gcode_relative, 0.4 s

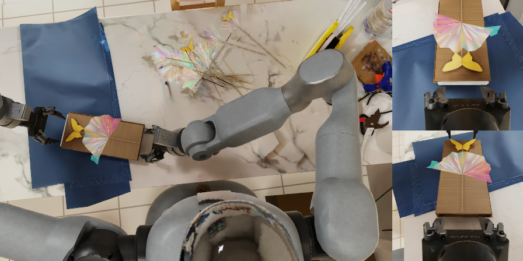R 277 192 46, 15 60 -79, 97 -25 -1, 70. L 346 447 52, -11 -39 -91, -97 26 0, 73. Camera 89 39 1271, 17 -2 -98, -9 -100 0

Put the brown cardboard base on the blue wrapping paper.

T1 G91 G1 X21.1 Y46.7 Z-2.7 A4.6 B-1.1 C6.0 S69.8
T2 G91 G1 X-4.6 Y52.2 Z-0.8 A0.0 B0.1 C6.1 S73.2
